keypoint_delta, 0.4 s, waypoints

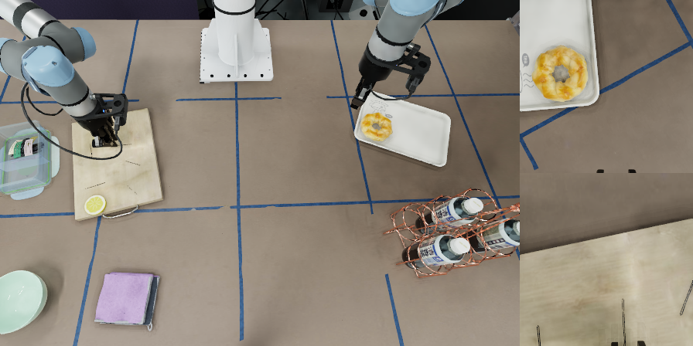R -413 762 440, 0 100 0, 10 0 -99, 20. L 286 605 488, 1 100 0, -45 0 -89, 24. Camera 810, 4 91 41, 100 -4 0

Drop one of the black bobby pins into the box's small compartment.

R505517501499500495500500505 L500500500498500496502500504
